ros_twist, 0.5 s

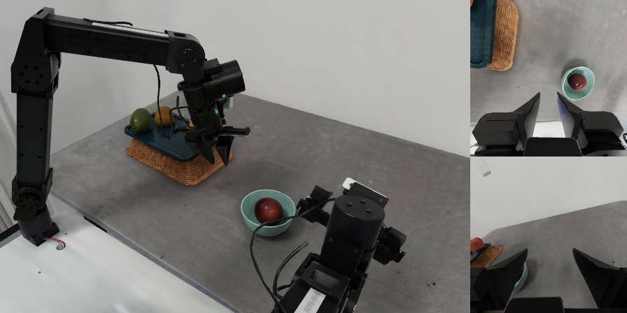R 277 -283 160, 95 15 -28, 7 -96 -27, 85. L 291 18 144, 13 -17 -98, 15 -97 19, 29. Camera -199 -345 585, 68 45 -58, 54 -84 -1

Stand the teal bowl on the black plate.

right_twist: {linear: {x: 0.000, y: -0.001, z: 0.000}, angular: {x: -0.01, y: 0.00, z: 0.00}}
right_gripper: {position: 0.087}
left_twist: {linear: {x: -0.013, y: -0.056, z: -0.006}, angular: {x: -0.03, y: -0.01, z: -0.04}}
left_gripper: {position: 0.028}
